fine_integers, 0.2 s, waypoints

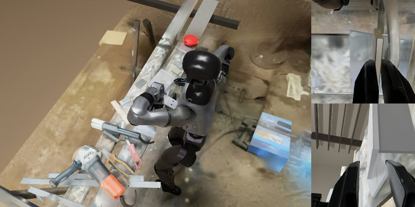R 131 -144 37, 95 29 -14, -6 -28 -96, 26. L 146 54 35, -3 1 -100, -1 100 1, 6. Camera -124 682 1101, 23 -51 -83, -91 -41 0
13113,-14424,3685,-16149,9047,-11066,2635,14588,5376,3463,156,-31100,-146,601

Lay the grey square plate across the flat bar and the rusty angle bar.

16033,-13114,3085,-15977,9321,-10718,2548,15035,5357,2663,116,-31341,20,0
